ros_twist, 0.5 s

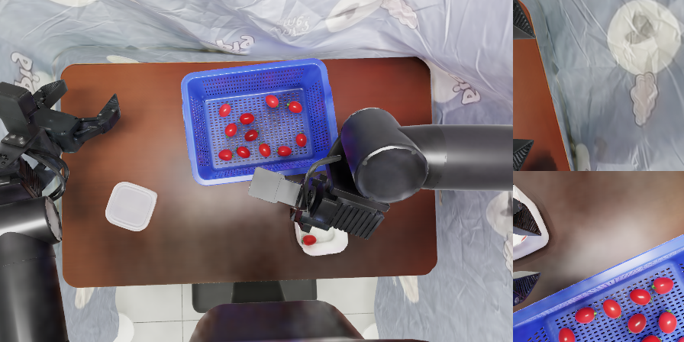R 119 -93 146, -2 4 -100, 94 -35 -4, 42. L 369 342 162, 77 -21 -60, -28 -96 -2, 103. Camera 169 23 788, 2 -3 -100, -2 -100 3

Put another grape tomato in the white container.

right_twist: {linear: {x: 0.103, y: 0.055, z: 0.029}, angular: {x: 0.01, y: 0.01, z: -0.45}}
right_gripper: {position: 0.043}
left_twist: {linear: {x: 0.000, y: 0.000, z: 0.000}, angular: {x: 0.00, y: 0.00, z: 0.00}}
left_gripper: {position: 0.103}
